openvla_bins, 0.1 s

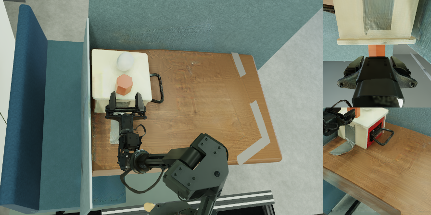R -90 -24 728, -8 -93 36, -96 -2 -28, 56. Camera 788, 25 -42 -87

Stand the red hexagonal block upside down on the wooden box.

128 128 128 128 128 128 253
